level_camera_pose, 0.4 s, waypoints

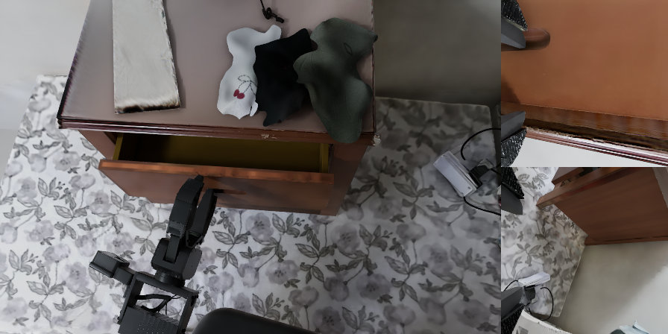R 427 639 104, -33 59 74, 92 4 38, 82. L -122 656 225, 33 -10 94, -4 -100 -9, 73. Camera 1051, -7 93 35, 100 7 0
R607660276467559574592504538082 L470664306533490594496400491073

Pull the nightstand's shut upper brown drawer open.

L468661291533488593496401489071
